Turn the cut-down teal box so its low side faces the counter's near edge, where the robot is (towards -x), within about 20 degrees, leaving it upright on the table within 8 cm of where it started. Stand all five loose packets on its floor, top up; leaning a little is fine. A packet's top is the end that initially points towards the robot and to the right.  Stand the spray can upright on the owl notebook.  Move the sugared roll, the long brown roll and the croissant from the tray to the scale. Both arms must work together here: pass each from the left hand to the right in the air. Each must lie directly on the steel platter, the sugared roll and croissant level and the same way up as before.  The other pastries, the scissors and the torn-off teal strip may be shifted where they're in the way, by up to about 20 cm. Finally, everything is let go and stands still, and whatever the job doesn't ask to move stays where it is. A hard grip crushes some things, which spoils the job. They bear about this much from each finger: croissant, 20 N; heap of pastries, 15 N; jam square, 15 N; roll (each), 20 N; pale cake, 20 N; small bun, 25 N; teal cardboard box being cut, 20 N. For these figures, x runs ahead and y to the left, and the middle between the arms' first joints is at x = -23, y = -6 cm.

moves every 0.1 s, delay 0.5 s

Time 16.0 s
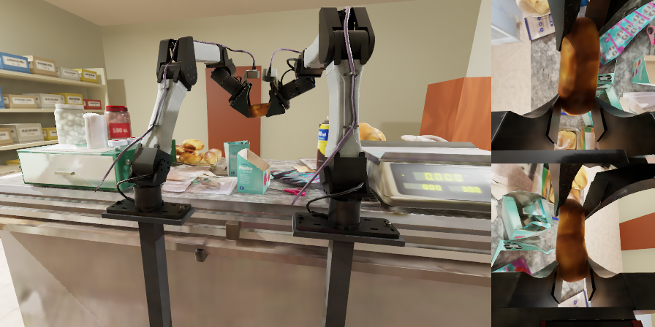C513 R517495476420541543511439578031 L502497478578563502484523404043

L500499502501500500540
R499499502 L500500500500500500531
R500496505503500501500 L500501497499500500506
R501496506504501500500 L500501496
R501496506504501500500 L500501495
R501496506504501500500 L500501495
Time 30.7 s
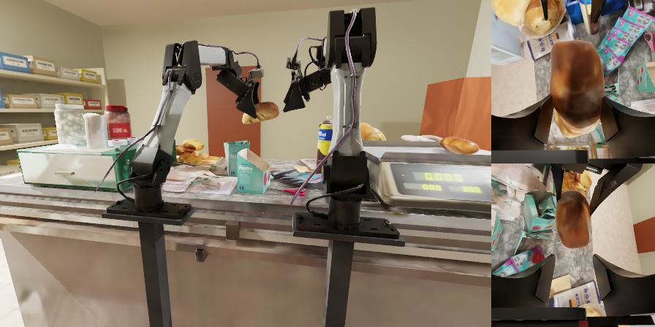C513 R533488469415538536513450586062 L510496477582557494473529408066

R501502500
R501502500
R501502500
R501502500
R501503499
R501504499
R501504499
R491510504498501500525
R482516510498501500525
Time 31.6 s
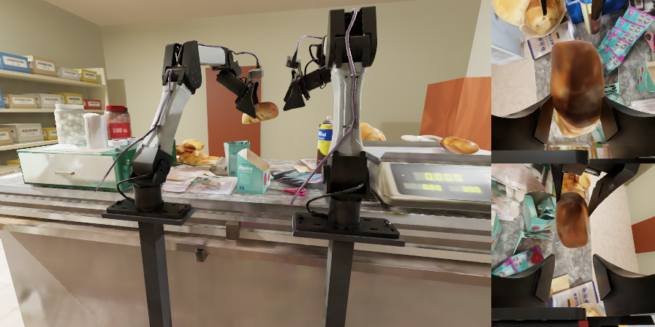C513 R533487469415538536513449585062 L510496477582557494474529408066

R476520514498501500516
R472520516
R475515517
R478514517501503500500
R479511517501503500500 L500502500
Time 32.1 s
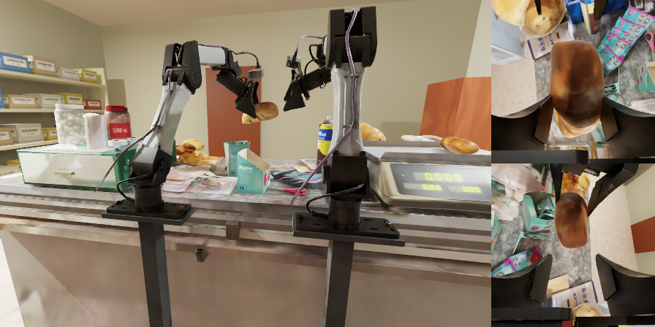C513 R532488469415538536513449585079 L510496477582557494474529408066

R479511517501503500500 L500503500
R486508513501503500500 L500502500
R493509510500503500500 L500502500
R499509507499504500500
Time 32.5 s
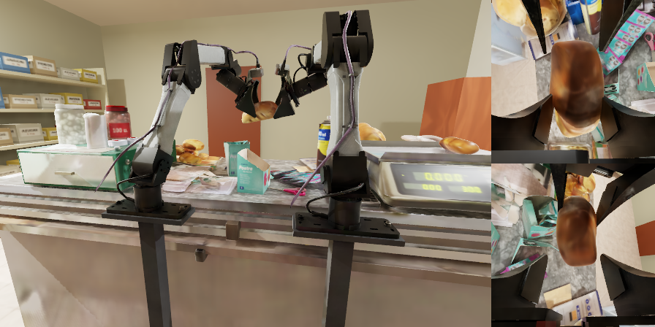C513 R523494472414539534512451586087 L510495477582557495474530408066

R500508505498503500500
R500509504498503500500
R500507503
R499507503
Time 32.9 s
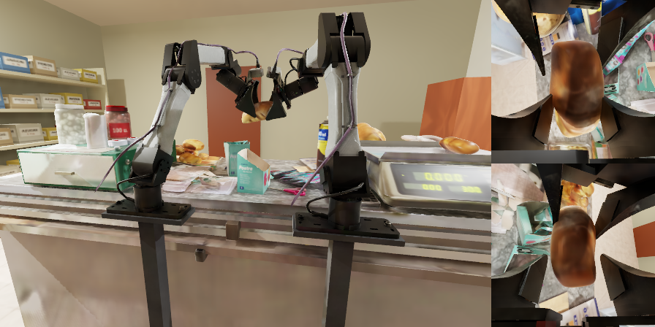C513 R517495475414538535512449585087 L509495477582557495474529408066

R499503502
hold
hold
hold
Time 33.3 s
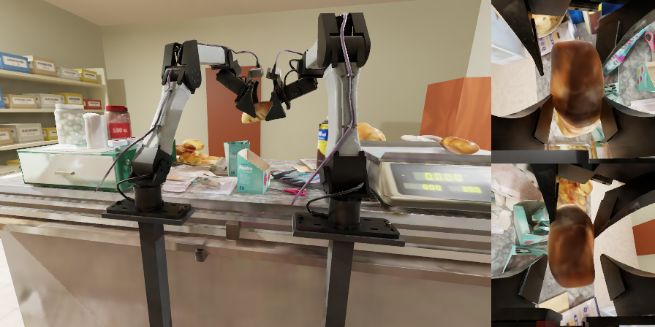C513 R517495476415538536513449585087 L509495477582557495474529408066

hold
hold
R500501499500499500494
R500501499500499500494
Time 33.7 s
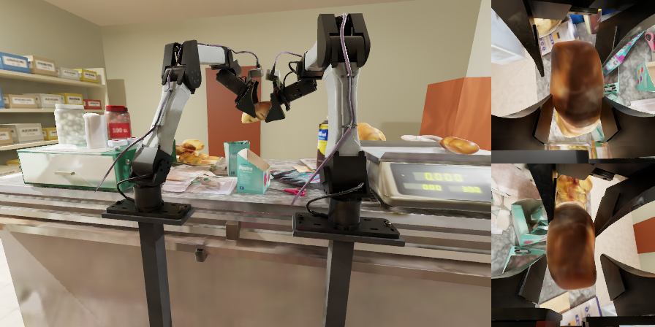C513 R517497477415538537515450585087 L509495477582557495474529408066

R500501499500499500489
R500501499500499500489
R500501499500499500489
R500501499500499500489
R500501499500499500489
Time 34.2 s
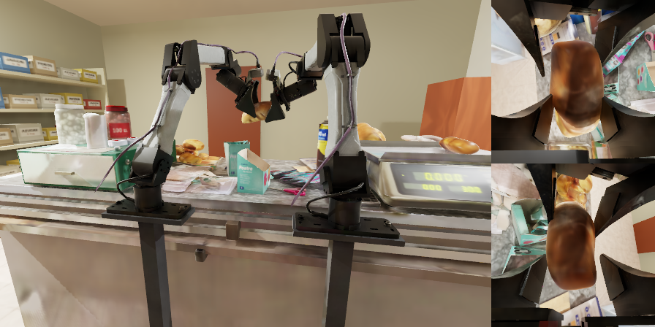C513 R517497477416538537515450585083 L509495477582557495474529408066

R500501499499500500489
R500501499499500500489
R500501499499500500489
R500501499499500500489
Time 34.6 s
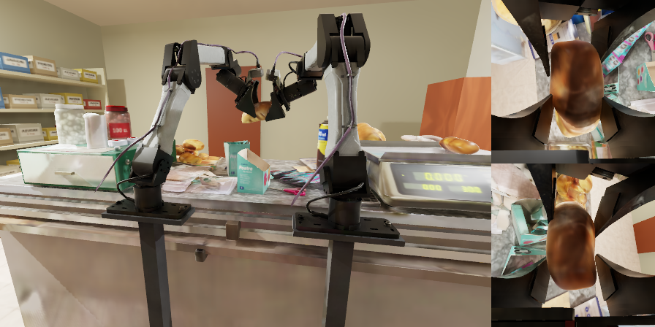C513 R517497477416538537515450585070 L509495477582557495474529408066

R500501499499500500489
R500501499499500500494
R500501499499500500494
R500501499499500500494
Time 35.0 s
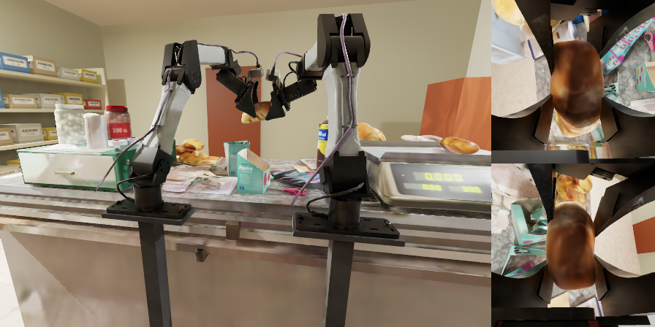C513 R517497477416539537514449585056 L509495477582557495474529408066

R500501500499500500504
hold
hold
L500500501501500500522
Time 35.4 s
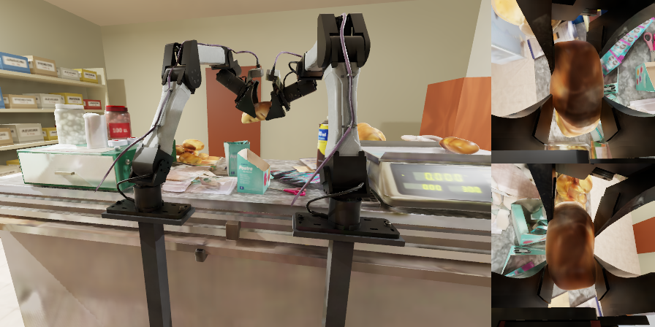C513 R517497477416539537514450585055 L509496477582557495474529408066

L500501501501500500522
L500500502501500500516
R500497503 L500499502
R500497504 L500498502
R500497504 L500498502
R500497504 L500498502
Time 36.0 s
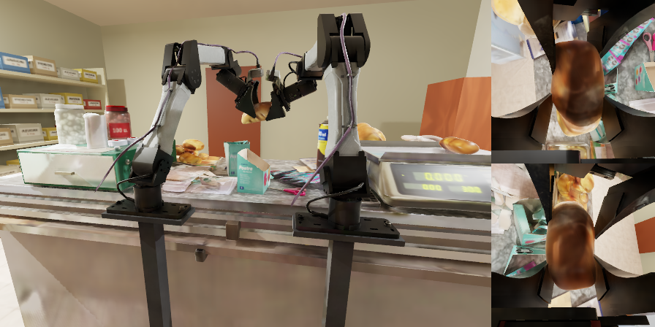C513 R517497476416539537514451586055 L509496477582557494474528408071

R500497503 L500498501
R500497503 L484488502
R500497503 L468478504501498500500
R513487496499510505500 L457478510498484500500
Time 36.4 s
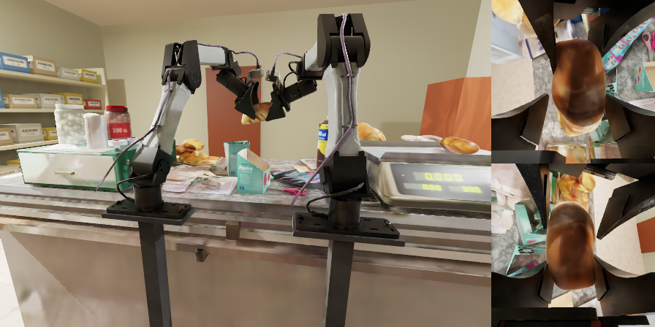C513 R517498475416540536514452587055 L509496477582557494474527407087

R527478487494519511500 L453493513492472499500
R538471477490527515500 L461510513487463499500
R547457475490533517500 L470503520491457498500
R547452476491535518500 L476496528496453497500
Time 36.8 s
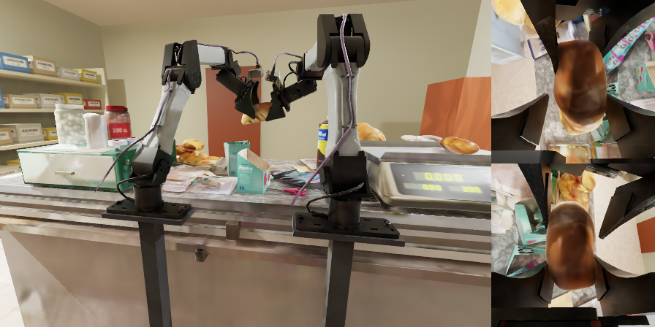C513 R517498476416539536514452586054 L508494477582557496474530408087

R545457476490535519500 L475496533496451497500
R549468475488536519500 L472499536496449497500
R554476474487538519500 L471500536495448496500
R562484471488539517500 L470502534495447496500
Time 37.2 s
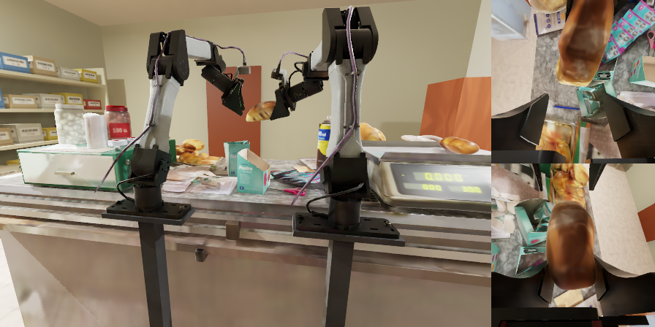C513 R524495472419535547532459586054 L494494479580559511498522402087

R568490468489540514500 L469501532496447496500
R572497466490540511500 L467501530497447496500
R573504464489539510500 L466502528498447495500
R572510461488538510500 L463506527499447493500
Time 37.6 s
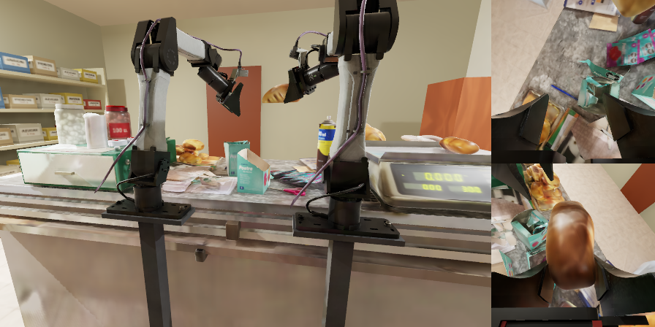C513 R538482465433528569563473572054 L487495484568562540540516410087

R572513460488538510500 L460510528501447491500
R570515459489537510500 L456517529504448488500
R569514459491536509500 L453520531506448487500
R567518460494533506500 L450522533508448485500
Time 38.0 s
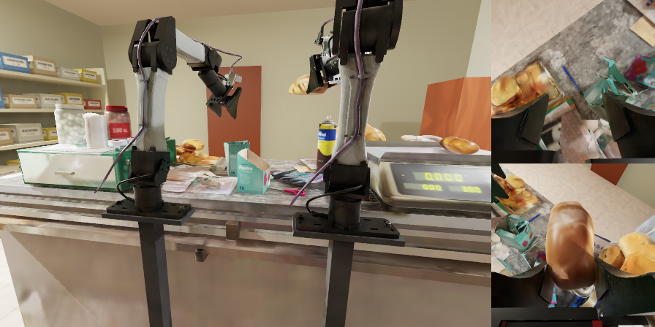C513 R560475457460527588588485545054 L477499491542566563577510438087

R565522462496531503500 L447519536511447485500
R560533465498527501500 L448524537511448485500
R558538469500524498500 L448531535510448485500
R557538473503520494500 L451537531509448488500
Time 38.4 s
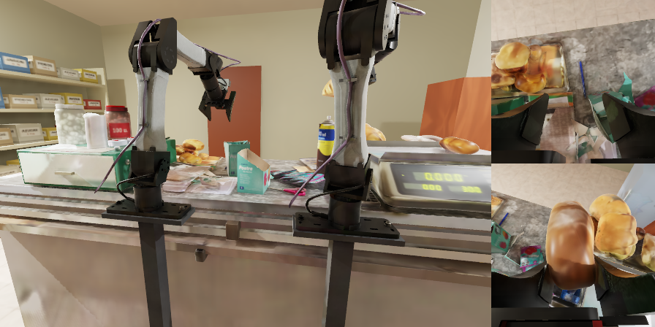C513 R584477446492533594599494511054 L468504496514566574598504478087

R557535476505518490500 L453540526508447490500
R559534479506517488500 L463544520505448496500
R560536480506516487500 L470543516503450501500
R562536479506516486500 L477542508500453507500
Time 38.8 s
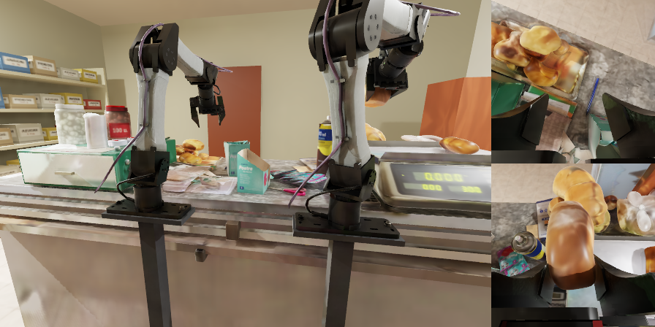C513 R604487435517540590598499482054 L454509504486561578597491524087

R562533478506516485500 L482545497496457510500
R545516485505512486500 L487535490495469510500
R528499491504508487500 L487522485495480509500
R514486496504505489500 L485509484497488508500
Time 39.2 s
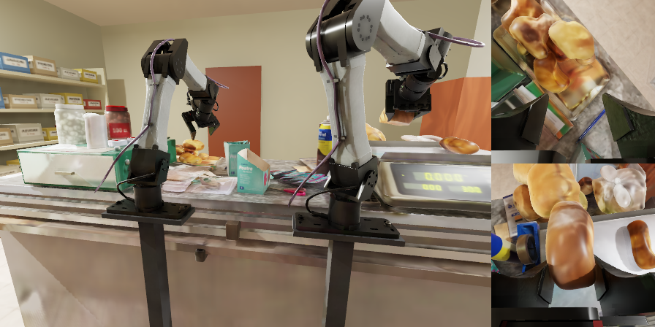C513 R617500428531539587595498467053 L444522509461562568578483560087

R508487496503504491500 L487501491498492507500
R505493495501504494500 L490501494499494507500
R504496494501504496500 L491502495498495506500
R502497495501503497500 L493504496498496506500
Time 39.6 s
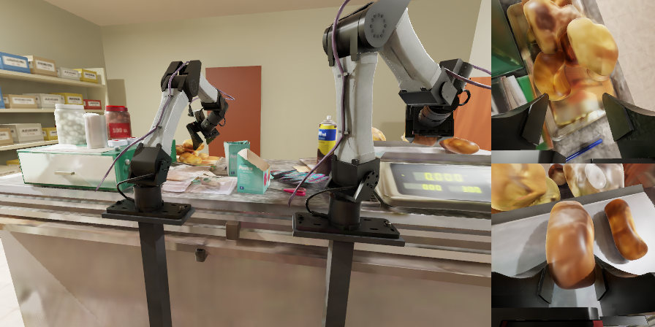C513 R633516422544536582589494455053 L442534515437561548550484585087

R501496495501503497500 L494506497498498504500
R501494496501502498500 L497507498498499503500
R501494497 L499504499
R501496499 L500504499
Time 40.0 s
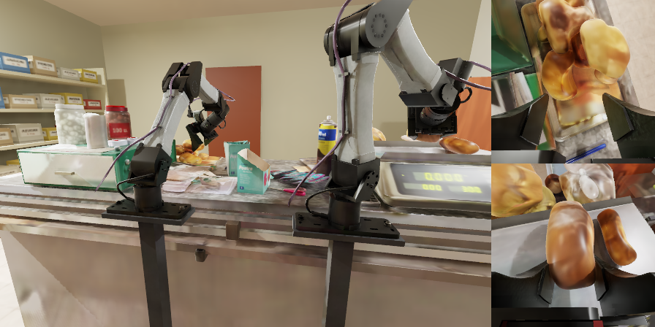C513 R636514423547530583588489454053 L440534512432560543543485589087

L501503499
hold
hold
R500504501 L497507499495499502500
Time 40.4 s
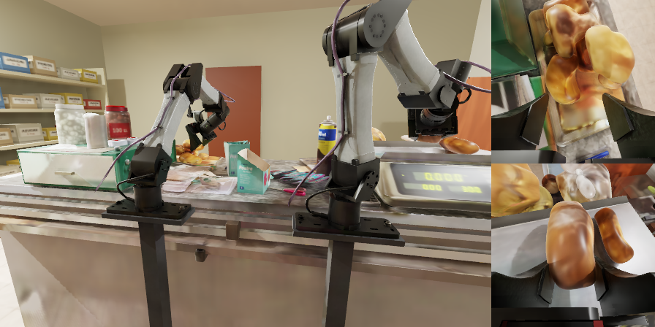C513 R636514421550529582587487452053 L438535512428557540541488590087

R500507501 L493512499491498505500
R500510501 L490516498488496508500
R499514500 L487517496486495509500
R499517500 L485514493485495509500
R500519501 L484512491485495510500
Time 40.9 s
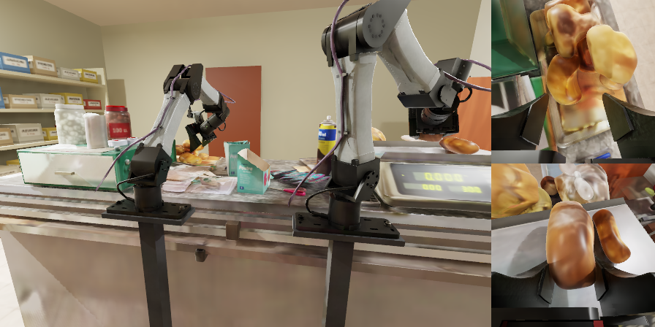C513 R636513421550528582586487451053 L438535512428557540541489591087

R501519501 L483511490486496509500
R501521501 L481511489488496508500
R501523501499500503500 L480510490490497506500
R501523501499500503500 L480508493492497504500
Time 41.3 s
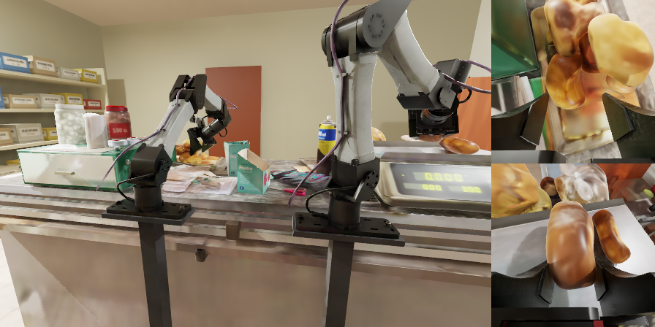C513 R636513421551527582586486451053 L437542513423556532539501592087

R501523501 L481507496495498502500
R501523501 L483508498496498502500
R500519501 L487506498496499502500
R500515501 L490505498496500502500
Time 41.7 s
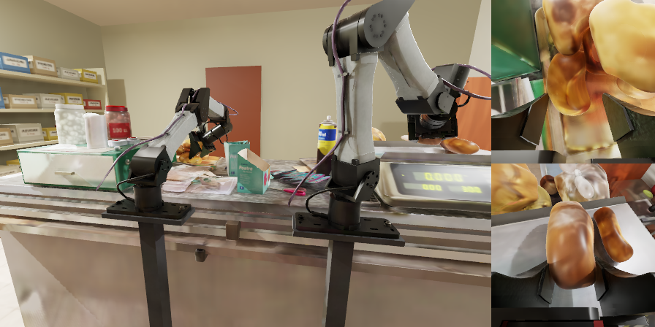C513 R636516421551526582586485451053 L435547512419553524536514592087

R500512501 L493504499497500501500
R500512501 L493502499
R500513501499500503500 L493502499
R500513501499500503500 L493502499
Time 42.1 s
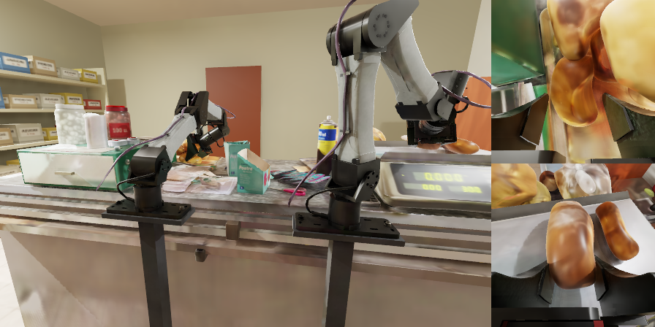C513 R636519421551527582586485451053 L431549512417552520534518593087

R499512500499500503500 L494502499
R499509500 L496502499
R499503500 L498503500
L500503500
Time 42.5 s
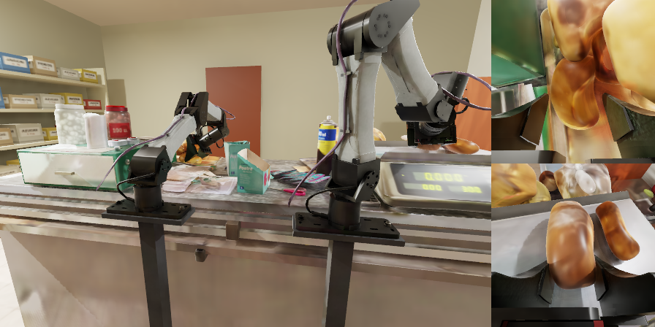C513 R636520421551526582586485451053 L430550511417552519533519592087

L501503500
L501503500
L501503500
L501503500
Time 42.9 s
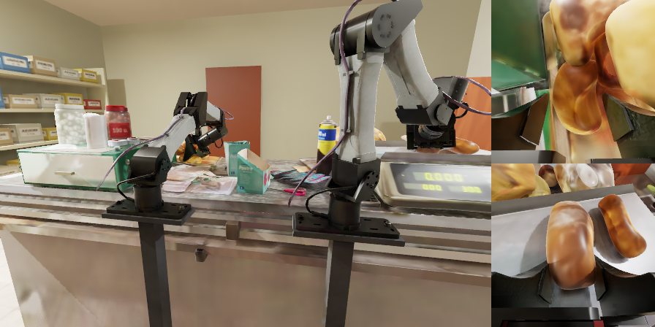C513 R636523421550528582586487451053 L428550511416552518533520592087

L501502500
L501503500
L501502500
L501502500
R500500500500500500528 L501502500499500500494
R500500500500500500528 L501502500499500500494
R500500500499500500519 L501502500499500500489
L501501498499500500489
L501501497498500499489
L501501497499500499489
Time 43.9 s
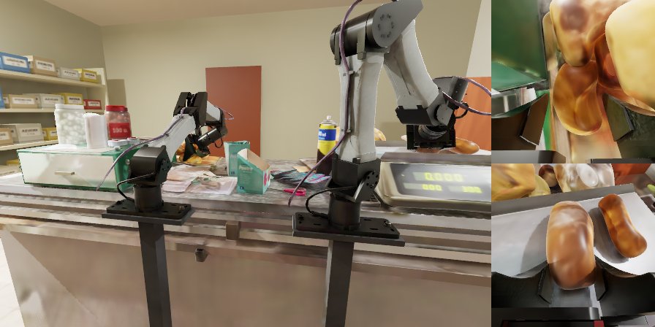C513 R636523421550528582586487451057 L428550511416551518533521592086

L501501497499500499489
L501500497499500499489
L501500497499500499489
L501500497499500499494
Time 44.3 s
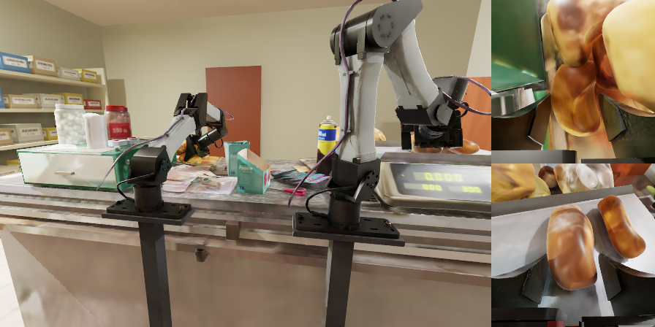C513 R637522421551527582586486451080 L428550512416551519533520592072

L501500497499500499494
L501500497499500500494
L501500497499500499504
L501500497
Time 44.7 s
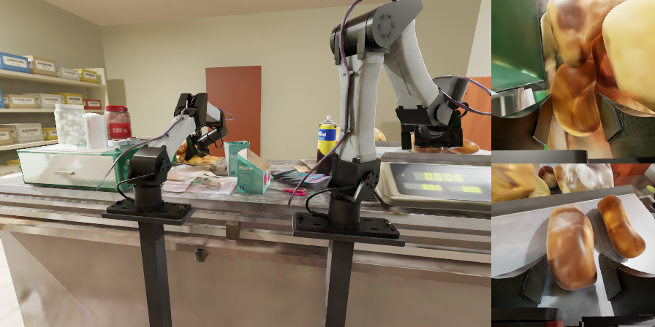C513 R637522421551528582586486451080 L428550512416551519533520592067

L501500497
R497491496 L501500498
R495480492 L500500498
R493469489 L500500498
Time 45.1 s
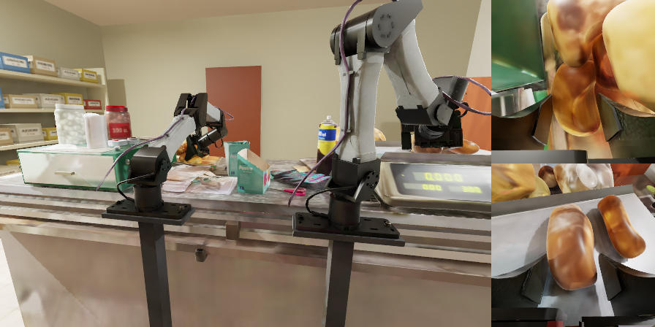C513 R637522421551528582586487451080 L428550512416551519533520592067

R494458488 L500500498
R494453489502499496500 L506498497
R491455490502497497500 L511497495501501500500
R482458495500494500500 L516495494
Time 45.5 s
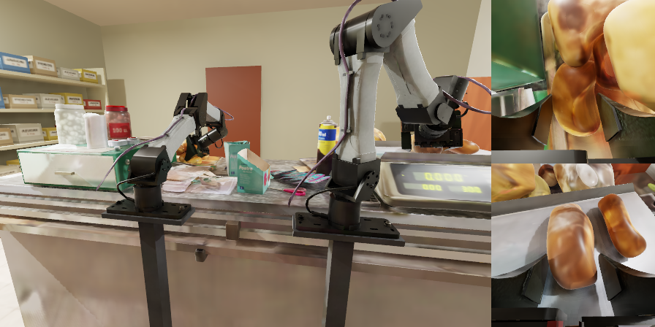C513 R636522421550530581586488451080 L428550512416551519533520592067

R473459500499491502500 L519494493503500499500
R461462508498488504500 L523488495504501499500
R452467513496485506500 L526483495505501499500
R445473517495483508500 L526472497507501498500
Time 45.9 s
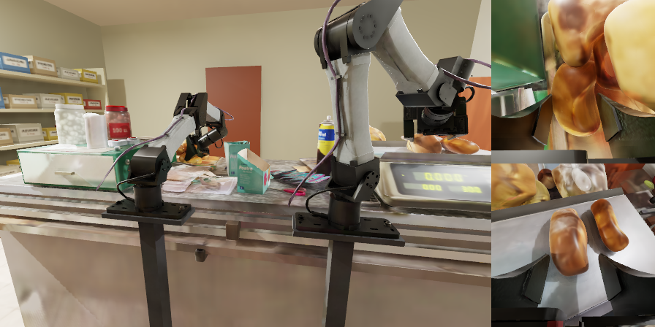C513 R634514417552531580585487449080 L428550512416551519533520592067

R443476519494482510500 L523462499508501497500
R442478517495482510500 L520449502512505495500
R443477517495483510500 L518437505516509493500
R442479517496481508500 L518424508522521489500
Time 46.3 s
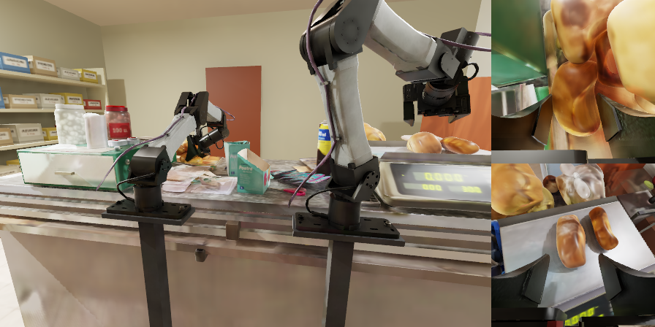C513 R629501414550534580586487451080 L430550510416550518532519593067

R443480519497480506500 L520416517527532485500
R444484520500478504500 L527414528530541485500
R445486523503476502500 L536410541533546486500
R448488525506473500500 L541414542528549492500
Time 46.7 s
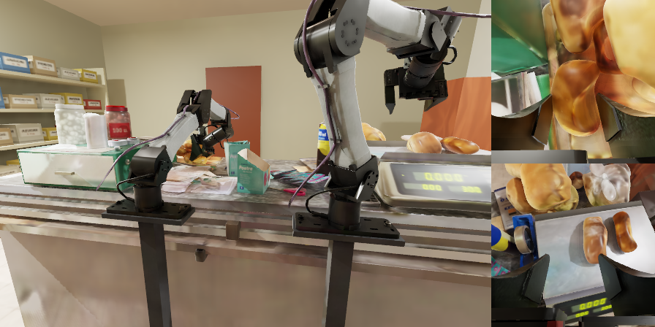C513 R614493419535544583593492465080 L436548506418554520535520592067

R450487528509471497500 L543420533522550498500
R453486529512471495500 L544422526519550502500
R454488529513470495500 L546421519517551503500
R457490530515470494500 L546419514517551503500
